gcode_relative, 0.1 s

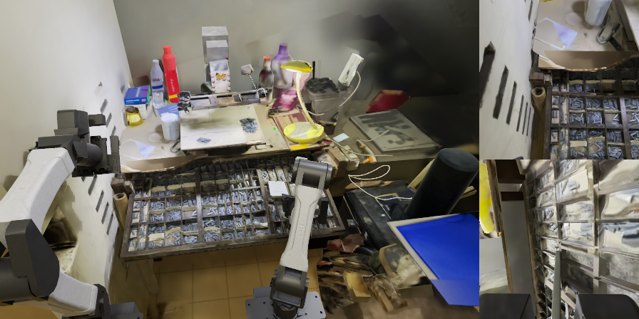R 442 -338 -46, 91 -16 -37, -36 7 -93, 7. L 340 234 227, 74 1 -67, 2 -100 1, 73. Camera -321 -75 776, 77 -9 -63, -12 -99 0

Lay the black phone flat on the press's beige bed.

T1 G91 G1 X0.2 Y-0.2 Z-0.5 A0.0 B0.0 C0.0 S0.0
